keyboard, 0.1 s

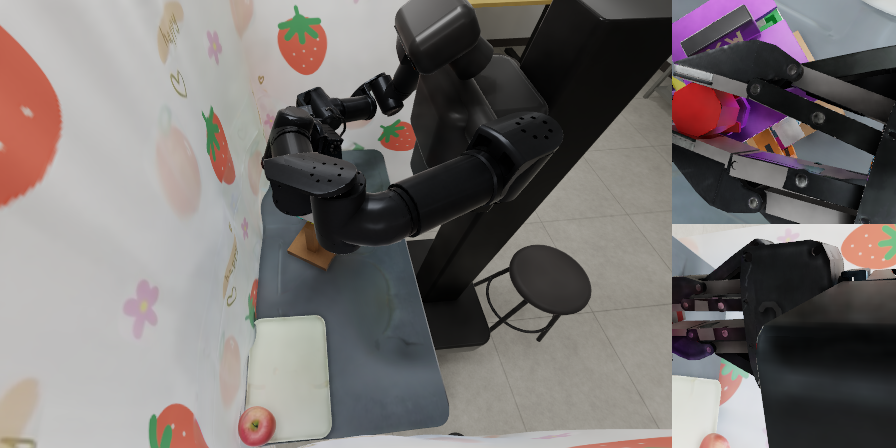R -51 651 578, 29 23 -93, -96 0 -29, 22. L -26 666 538, 2 100 -2, 84 0 54, 12. Camera 956, 0 83 56, 100 0 0

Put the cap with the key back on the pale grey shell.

R> f2 z12 L> z12
